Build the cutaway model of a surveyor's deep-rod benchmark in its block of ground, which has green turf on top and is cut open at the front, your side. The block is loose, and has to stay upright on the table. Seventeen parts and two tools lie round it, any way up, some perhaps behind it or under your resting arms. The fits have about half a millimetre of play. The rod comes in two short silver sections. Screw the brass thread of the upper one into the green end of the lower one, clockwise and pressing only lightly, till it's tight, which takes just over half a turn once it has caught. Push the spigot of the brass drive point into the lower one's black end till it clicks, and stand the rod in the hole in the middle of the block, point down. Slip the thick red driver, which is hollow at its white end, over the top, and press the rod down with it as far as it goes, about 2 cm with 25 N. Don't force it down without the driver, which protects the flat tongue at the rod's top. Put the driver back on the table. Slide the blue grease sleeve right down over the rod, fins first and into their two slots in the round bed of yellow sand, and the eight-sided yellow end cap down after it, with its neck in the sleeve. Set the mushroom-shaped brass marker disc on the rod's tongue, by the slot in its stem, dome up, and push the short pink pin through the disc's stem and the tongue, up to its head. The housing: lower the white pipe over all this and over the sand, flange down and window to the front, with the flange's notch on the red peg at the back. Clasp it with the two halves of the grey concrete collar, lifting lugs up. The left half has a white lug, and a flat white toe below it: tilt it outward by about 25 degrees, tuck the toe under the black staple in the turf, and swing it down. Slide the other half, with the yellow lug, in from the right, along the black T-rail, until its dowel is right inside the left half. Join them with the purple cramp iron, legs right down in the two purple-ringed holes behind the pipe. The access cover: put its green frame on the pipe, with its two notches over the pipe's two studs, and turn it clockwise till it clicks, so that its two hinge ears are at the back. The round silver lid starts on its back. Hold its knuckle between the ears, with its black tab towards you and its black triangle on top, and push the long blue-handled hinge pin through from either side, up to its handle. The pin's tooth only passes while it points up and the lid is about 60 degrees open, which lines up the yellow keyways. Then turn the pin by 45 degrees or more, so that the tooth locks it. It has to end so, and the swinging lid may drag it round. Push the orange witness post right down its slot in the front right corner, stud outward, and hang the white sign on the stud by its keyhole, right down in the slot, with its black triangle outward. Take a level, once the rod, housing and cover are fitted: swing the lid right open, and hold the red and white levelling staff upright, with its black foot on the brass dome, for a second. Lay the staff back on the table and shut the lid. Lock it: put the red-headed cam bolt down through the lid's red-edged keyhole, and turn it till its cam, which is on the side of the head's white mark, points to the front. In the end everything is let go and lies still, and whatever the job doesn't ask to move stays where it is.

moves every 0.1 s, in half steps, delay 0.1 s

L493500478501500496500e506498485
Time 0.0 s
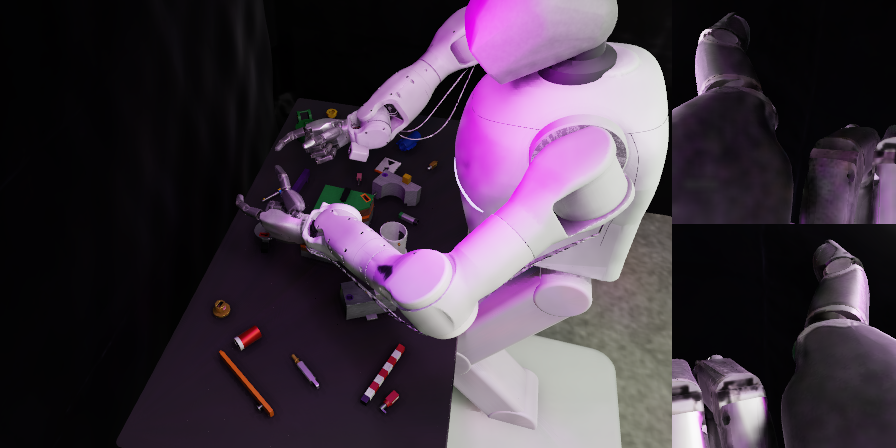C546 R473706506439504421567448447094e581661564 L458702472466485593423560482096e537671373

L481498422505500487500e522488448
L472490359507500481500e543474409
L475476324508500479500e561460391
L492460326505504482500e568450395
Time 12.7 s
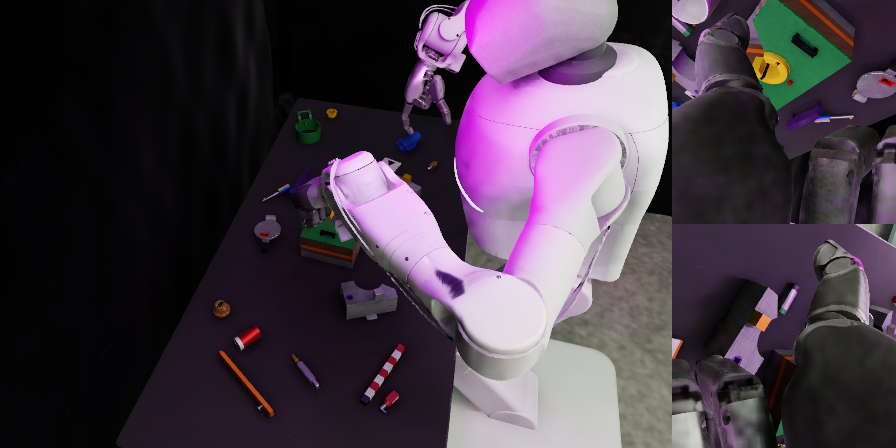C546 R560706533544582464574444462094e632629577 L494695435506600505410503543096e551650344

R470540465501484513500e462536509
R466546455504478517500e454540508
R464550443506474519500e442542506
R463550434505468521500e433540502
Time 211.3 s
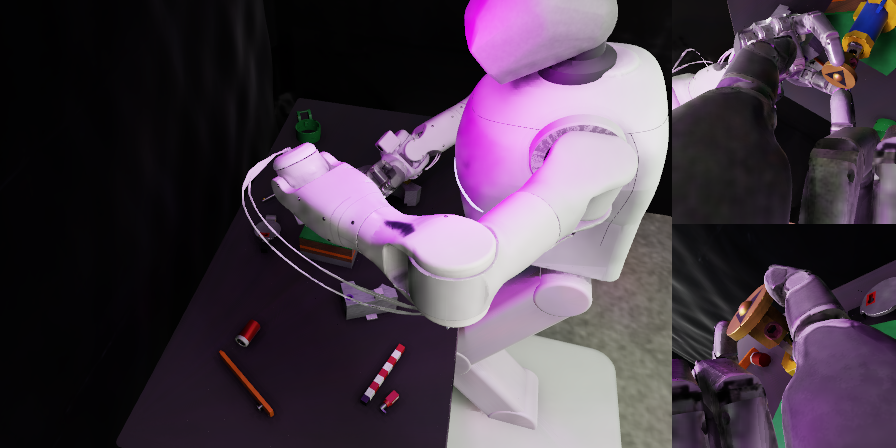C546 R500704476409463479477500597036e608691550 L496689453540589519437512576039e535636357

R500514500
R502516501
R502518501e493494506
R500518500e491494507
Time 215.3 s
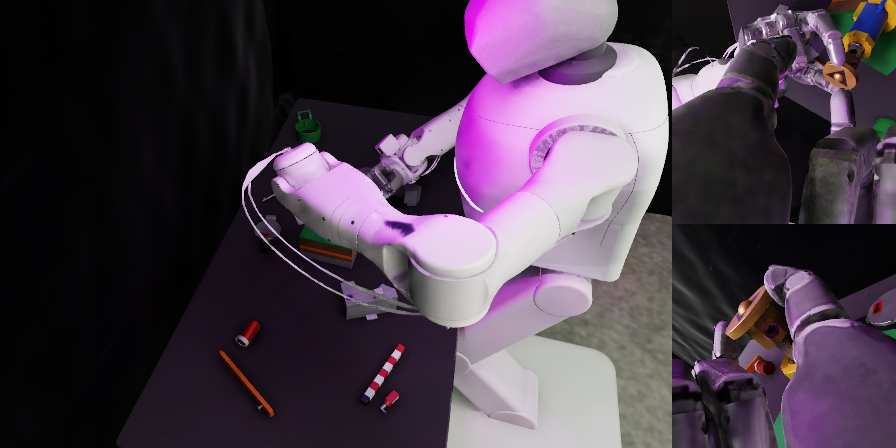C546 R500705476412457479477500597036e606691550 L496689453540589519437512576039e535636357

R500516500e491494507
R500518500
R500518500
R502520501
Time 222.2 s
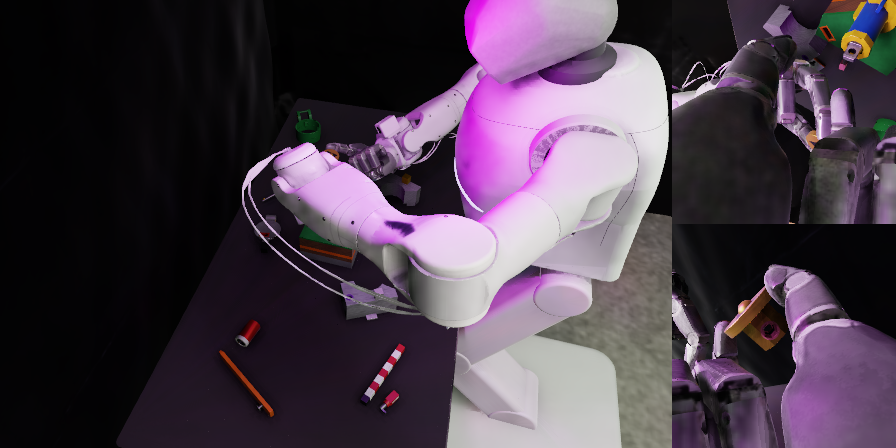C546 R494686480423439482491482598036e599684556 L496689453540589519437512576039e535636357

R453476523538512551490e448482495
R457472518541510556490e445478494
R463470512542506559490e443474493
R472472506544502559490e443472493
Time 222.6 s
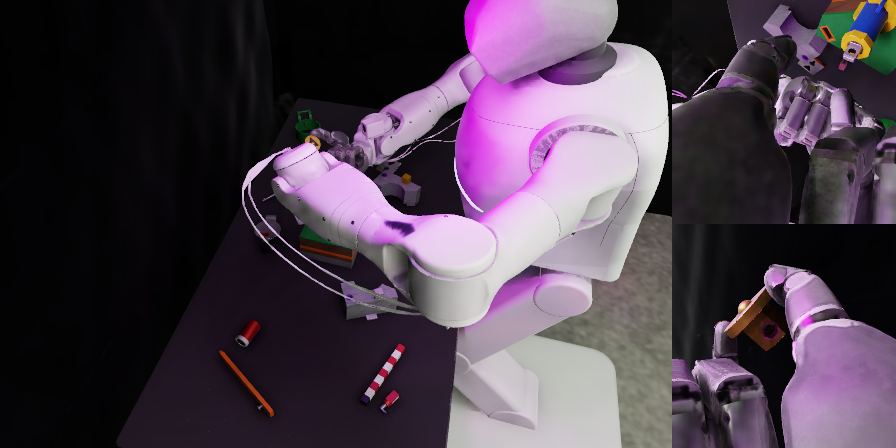C546 R485681484449421466512454588036e588680554 L496689453540589519437512576039e535636357

R478474502546496558490e447468493
R484480498546492554490e449466493
R490486498544490549490e453464493
R496492500539488543490e460466493
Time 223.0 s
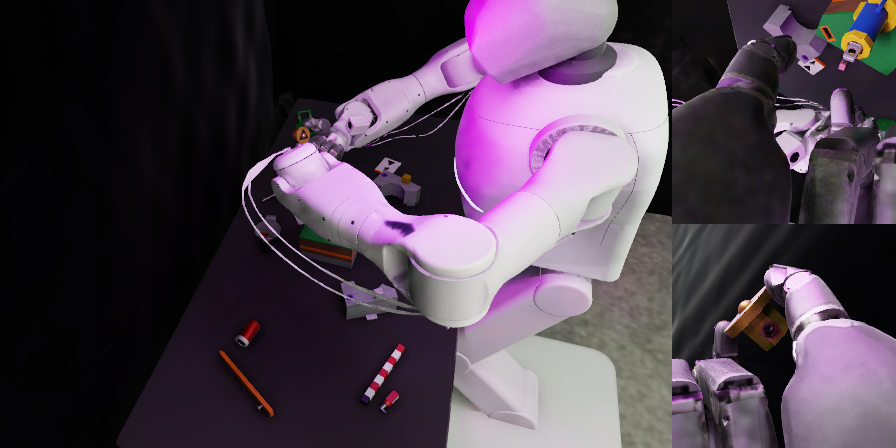C546 R481677485484424437533436570036e577674553 L496689453540589519437512576039e535636357

R497498503536488535490e466470493
R499500504531488527490e472474494
R499500504523490519490e481480495
R499502502513494511490e488488498
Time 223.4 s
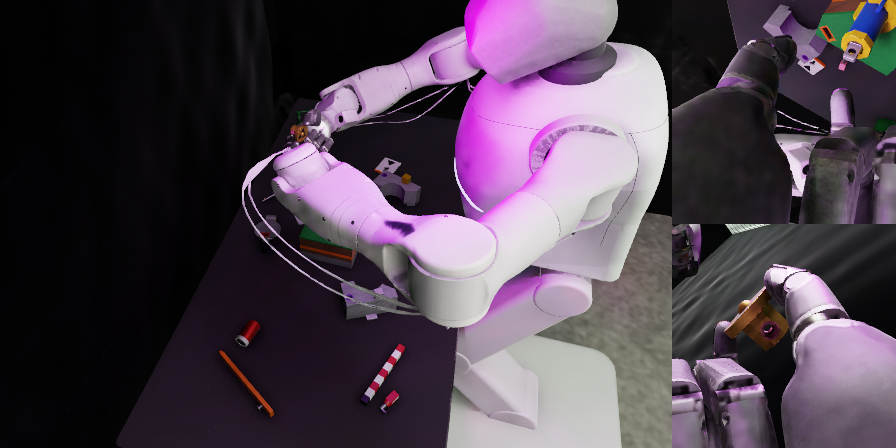C546 R480677486507441420544430556036e571668552 L496689453540589519437512576039e535636357

R500500500505498504490e496494499
hold
hold
hold
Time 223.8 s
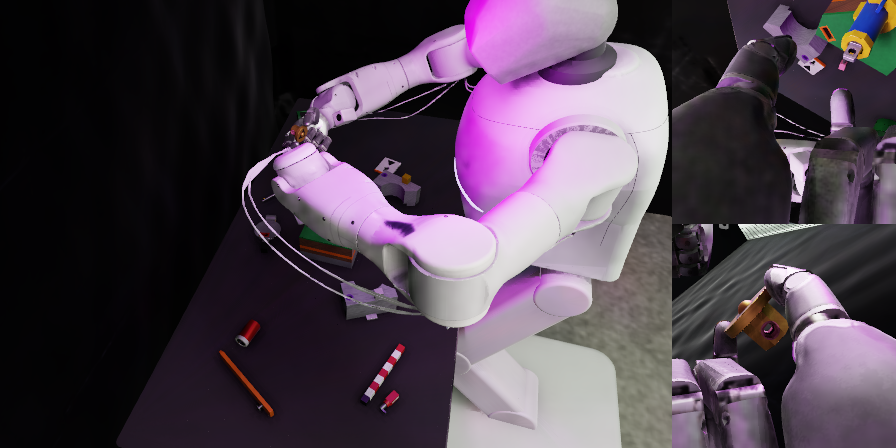C546 R480677486510444418545429554036e569666551 L496689453540589519437512576039e535636358

hold
L501500503e500500500
L506496513505500498500e499504502
L514492525511498494500e499508504
L521488536514498490500e497512503
L528482545518498487500e495514507
L533476553524496483500e495518507
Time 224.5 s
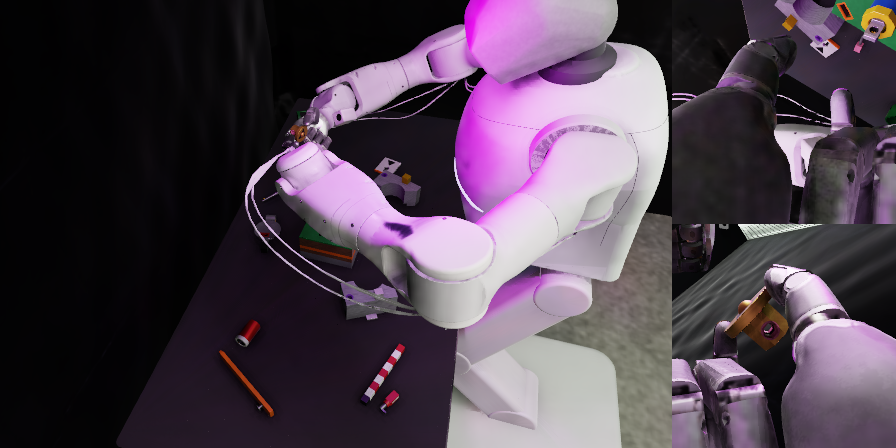C546 R480677486510444418545429554036e569666551 L499687459545585527436509577039e535638358

L537470559527494480500e495522507
L539464562528494477500e496526509
L540456564530492471500e496530509
L540450562532490467500e498532510
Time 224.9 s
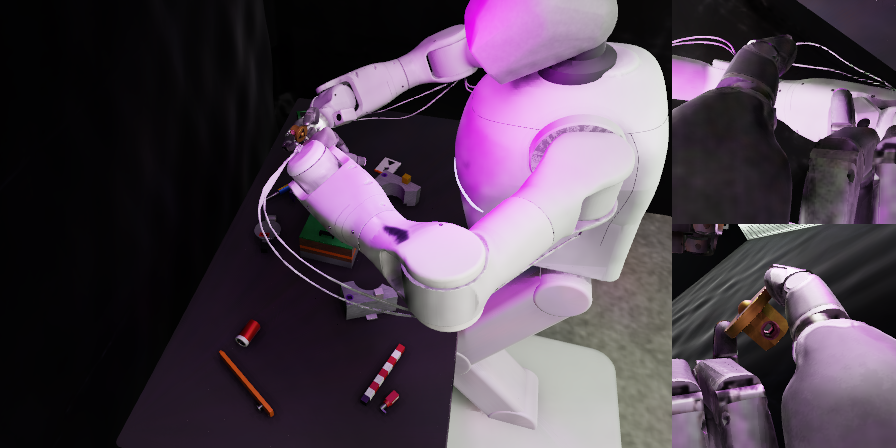C546 R480677486510444418545429554036e569666551 L507679471556569546434504575039e534643360

L537446559531488463500e499534508
L531442554531486458500e501538509
L526440550530484454500e503540510
L520440544530482449500e505542510
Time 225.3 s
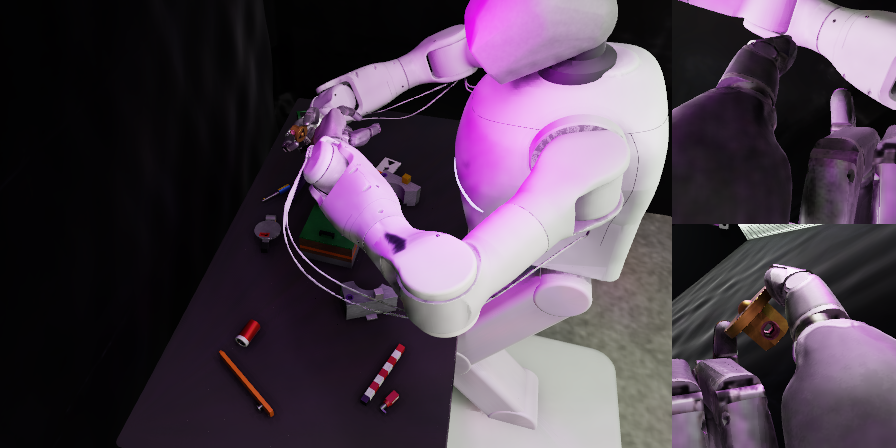C546 R480677486510444418545429554036e569666551 L514667484566537565428508569039e534651362

L514442537527484446500e507544509
L506446528525484441500e509544510
L500452522522484438500e514544509
L494462517516488435500e516546508
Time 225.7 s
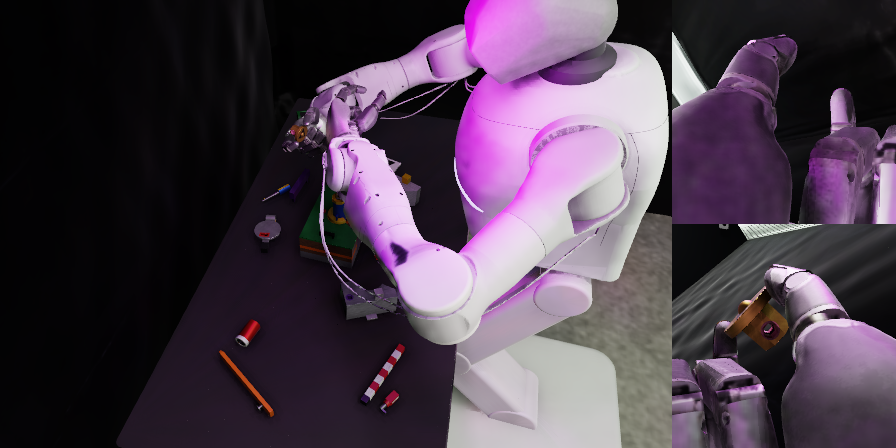C546 R480677486510444418545429554036e569666551 L517654491563494577426526563039e536660364

L491470512515490433500e518546509
L493478508512492430500e521546506
L494488504510496429500e524544505
L496498500507498430500e526544506
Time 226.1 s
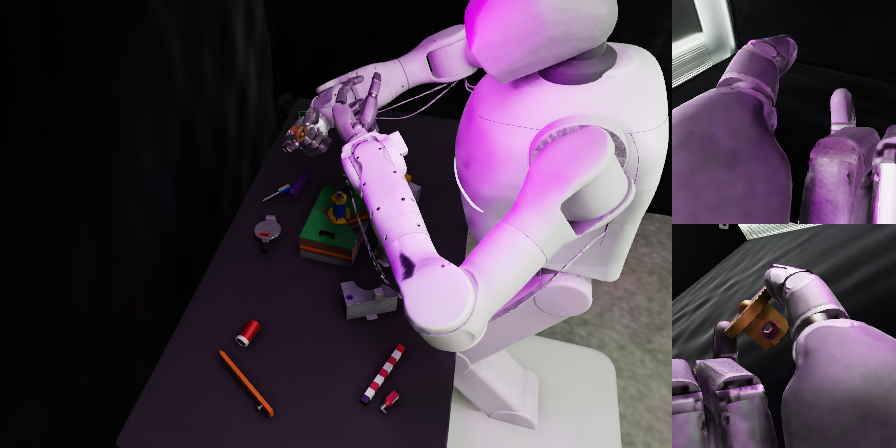C546 R480677486510444418545429554036e569666551 L515648493544457579443554562039e540669365

L498504499505502431500e528542504
L505508498507506432500e530540505
L512510496506508434500e533538504
L517512496505512438500e533534504
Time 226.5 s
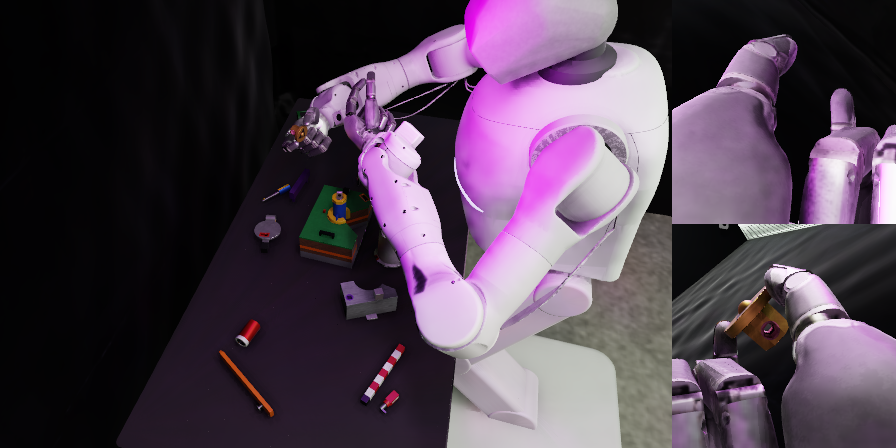C546 R480677486510444418545429554036e569666551 L515649493517437575479572566039e546678366

L520510497503514441500e531532503
L523508496504516444500e531530503
L528506494505516448500e532526501
L529504492505516453500e532524501
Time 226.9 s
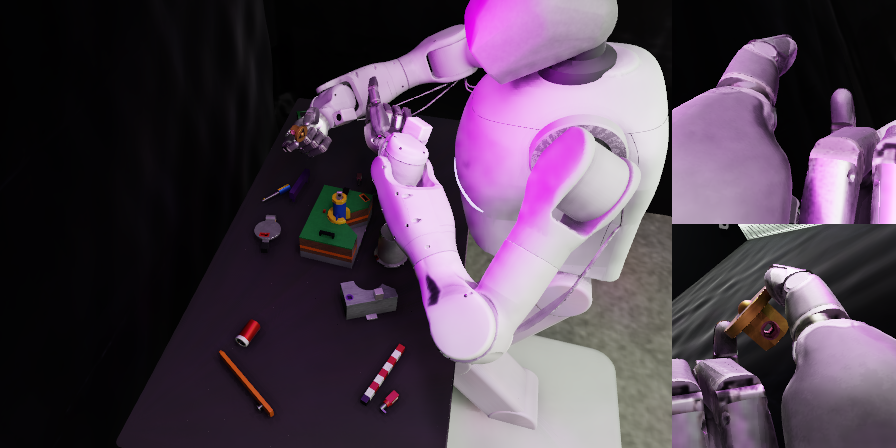C546 R480677486510444418545429554036e569666551 L519651492496431573518571568039e553685367

L529502492506516457500e530520501
L526500493505516464500e525518501
L524496492506514468500e523514500
L522496493506512474500e519512501
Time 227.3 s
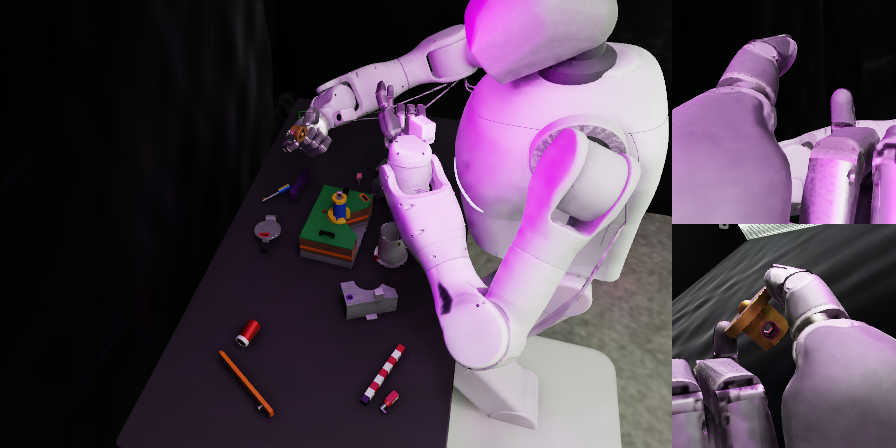C546 R480677486510444418545429554036e569666551 L525652490483432571546558567039e559689367

L517496494505510481500e515508499
L512496496503508486500e511506500
L507498498501504492500e506504500
L504500500e504502501
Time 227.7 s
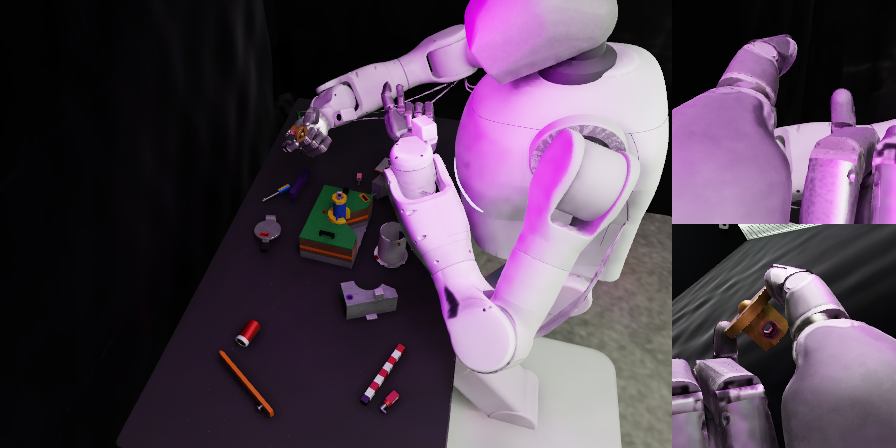C546 R480677486510444418545429554036e569666551 L529651489479432571558550565039e562690367

hold
hold
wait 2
L470512499499494491500e502504505
L398544491494478470500e509516521
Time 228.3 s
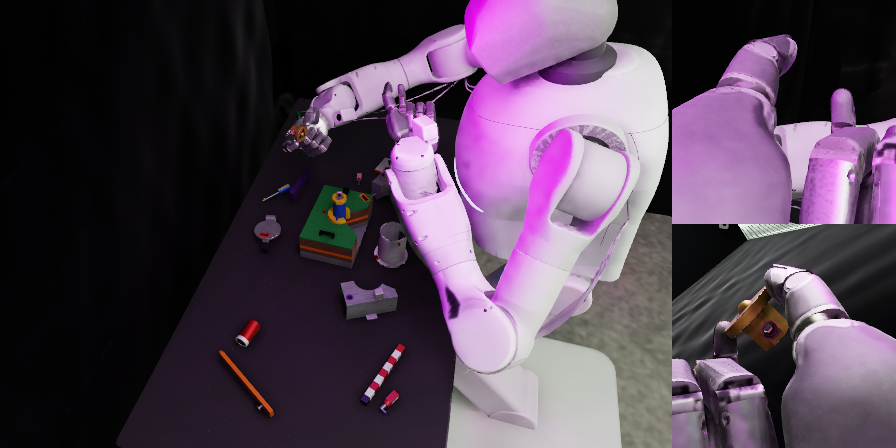C546 R480677486510444418545429554036e569666551 L528651489477433570559548565039e563691367

L333588477493462446500e519528535
L318622461493456433500e525534542
L349630453494462438500e525530542
L410594466497478458500e517520528
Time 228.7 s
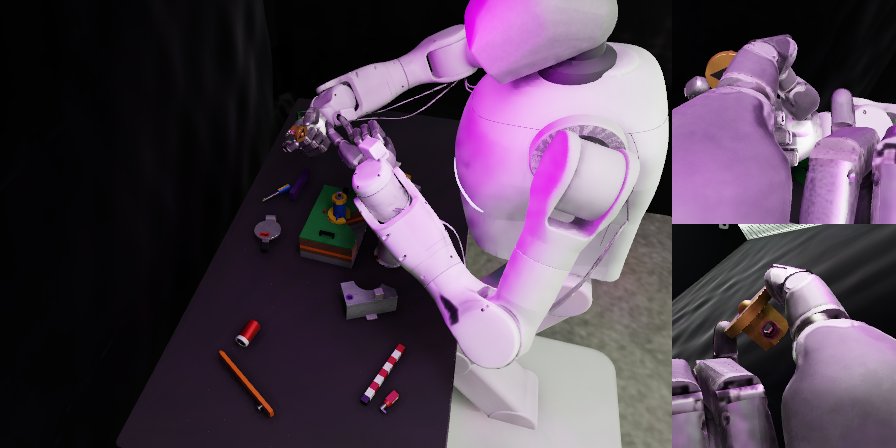C546 R480677486510444418545429554036e569666551 L495672482436454562555529579039e566696373

L469538486498492482500e506508511
L496504499
hold
hold
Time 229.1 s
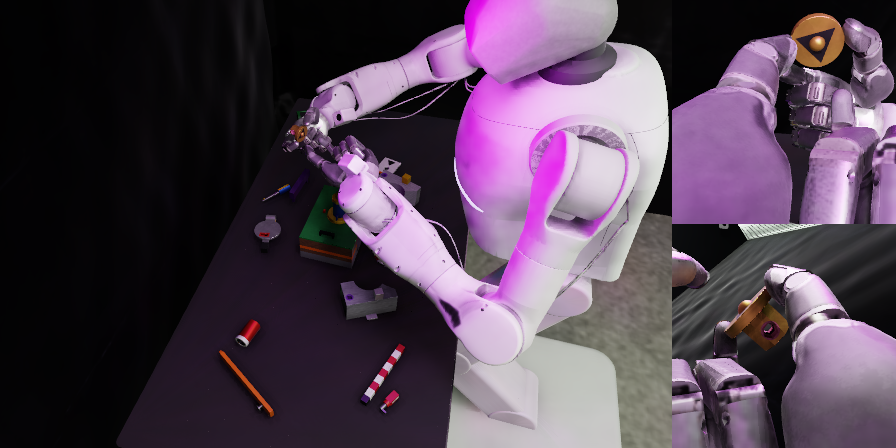C546 R480677486510444418545429554036e569666551 L487680480427464558553524582039e568698376

hold
L494500504502502501514
L488498508502502501514
L488496508500502500508
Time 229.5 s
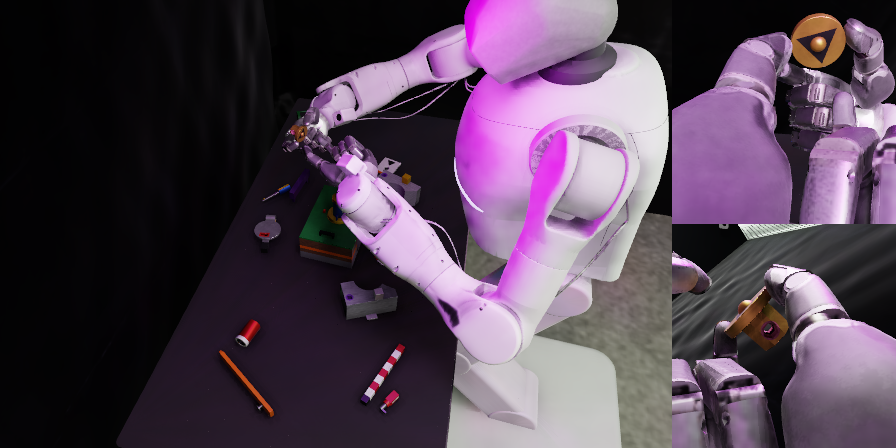C546 R480677486510444418545429554036e569666551 L486680480427464558553523582048e567698377

L491496507e479488494
L491496507e478486491
L489496506
L491496507
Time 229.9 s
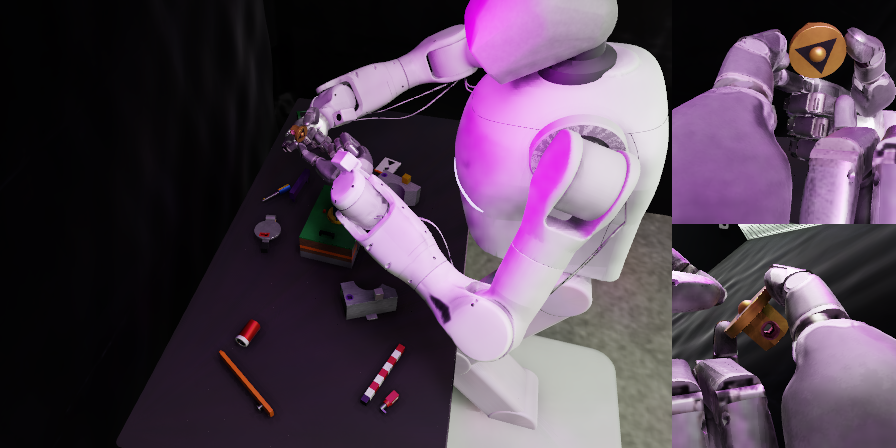C546 R480677486510444418545429554036e569666551 L484679482427464559554523581052e563696377

L493496506
L493498506
L493498506e483488494
L497498503e483486487
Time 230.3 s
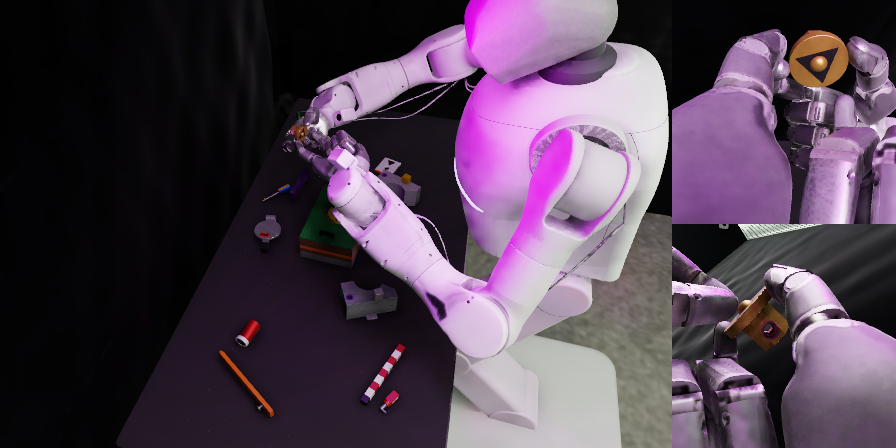C546 R480677486510444418545429554036e569666551 L483678483427464558554523581052e561696378

L496498500
L495498502
L494498504
L496498505
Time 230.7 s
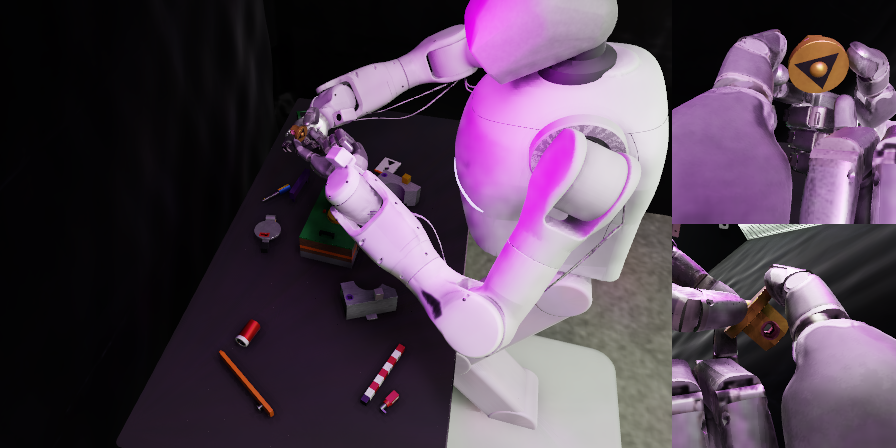C546 R480677486510444418545429554036e569666551 L482678483427464558554523581052e559694377

L496498505
L493498506
L493496506e486490497
L496496505e485488494
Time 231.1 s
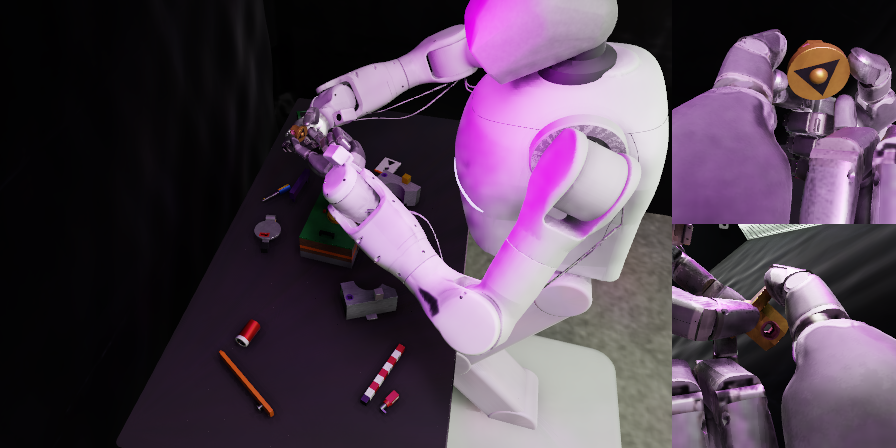C546 R480677486510444418545429554036e569666551 L481677485428464559554523581052e558694378

L495498502
L497500501499500502488
L500500500501500503488
L500500500502500501460
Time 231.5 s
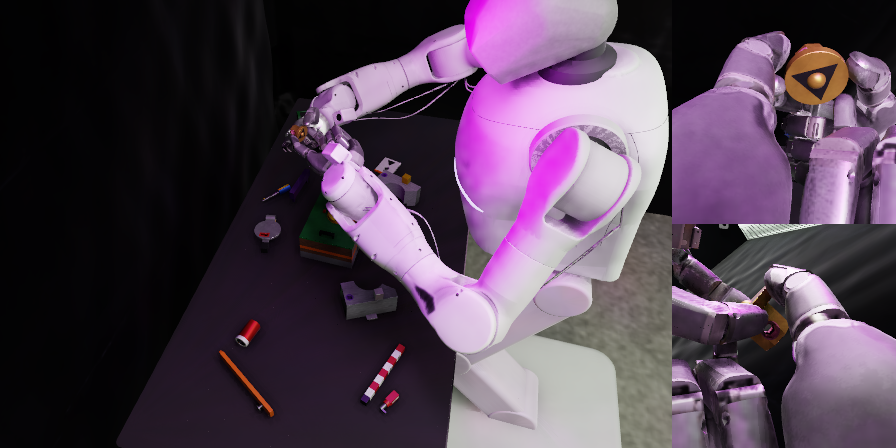C546 R480677486510444418545429554036e569666551 L480677485428463559554523581045e556693378

L500500500500500500460
L500500500500500500467
L500500500500500500467
L500500500500500500467
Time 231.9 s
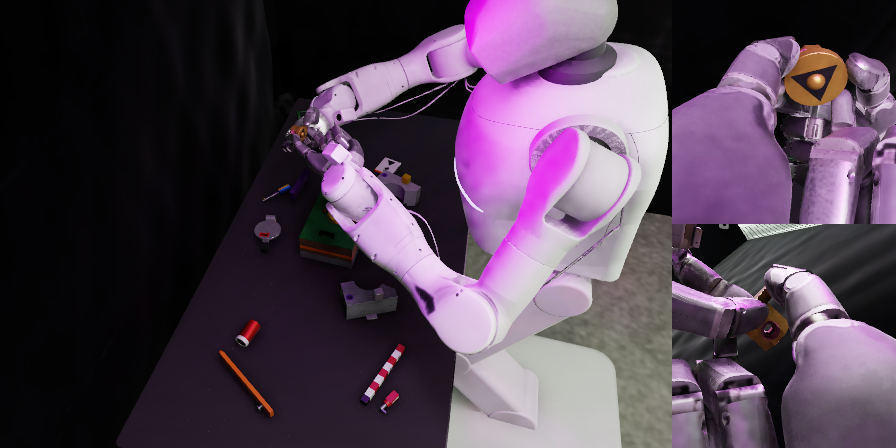C546 R480677486510444418545429554036e569666551 L480677485428463558554523581036e556693377

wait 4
R500500500500500500514
R500500500500500500506
R500500500500500500506
hold
hold
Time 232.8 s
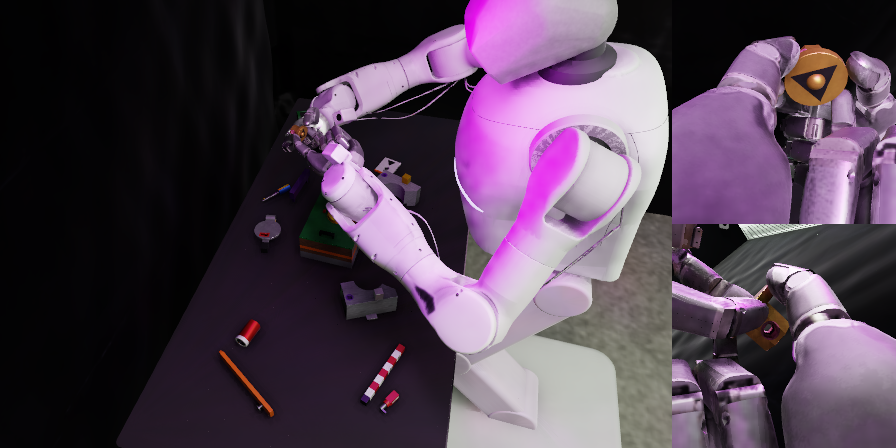C546 R480677486510444418545429554038e569666551 L480677485428463558554523581036e556693377

hold
R500500500500500500516
R500500500500500500516
R500500500500500500508
hold
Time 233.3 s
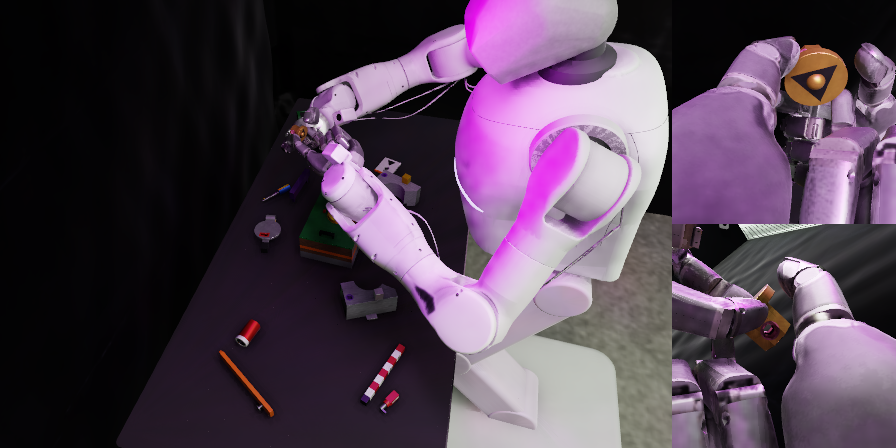C546 R480677486510444418545429554052e569666551 L480677485428463558554523581036e556693377

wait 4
R498508510
R498514521
R498516523
R498516521
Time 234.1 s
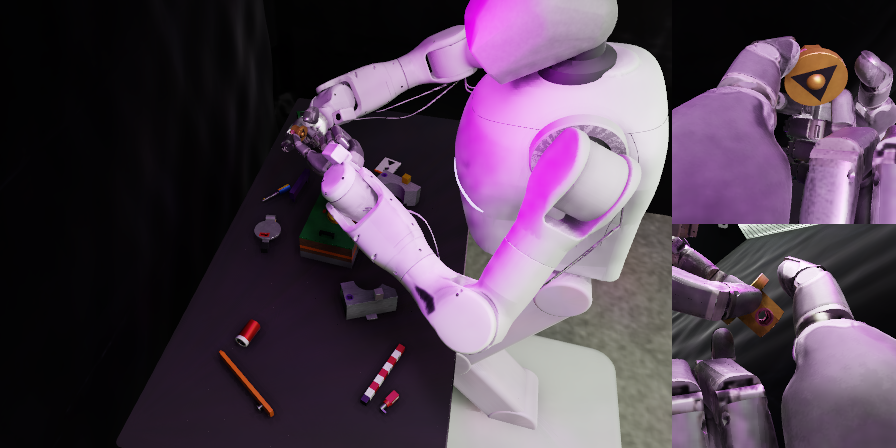C546 R480679489510444418545429554052e569666551 L480677485428463558554523581036e556693377

R498516521
R498516521e490492494
R498514516e490492494
R498512516
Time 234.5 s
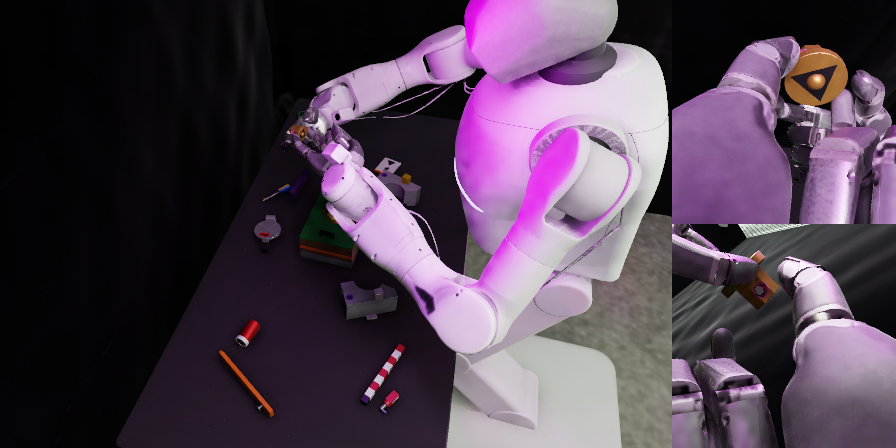C546 R479682493510444418545429554052e568666550 L480677485428463558554523581036e556693377

R499512515500502500500
R499510513
R499510513501502498500
R499510513
